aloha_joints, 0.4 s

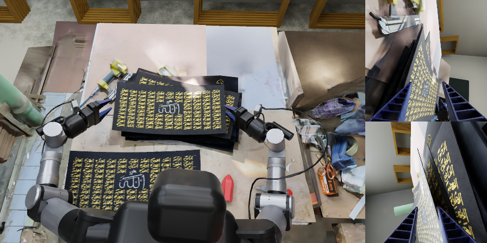R joints -34 -30 -3 -63 -94 52 -74, 582 -186 95, 71 62 -31, -24 -20 -95, 35. L joints -23 54 -4 -61 125 49 83, 549 353 126, 79 -53 -32, 26 -19 95, 55. Camera 3 -20 1156, 42 3 -90, 7 -100 0
[-0.409, 0.947, -0.064, -1.064, 2.190, 0.852, 1.456, 0.54, -0.602, -0.515, -0.059, -1.099, -1.646, 0.911, -1.297, 0.34]

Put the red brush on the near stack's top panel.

[-0.269, 1.109, 0.054, -1.201, 2.260, 0.911, 1.353, 0.55, -0.358, -0.771, -0.059, -1.565, -1.566, 1.050, -0.989, 0.72]
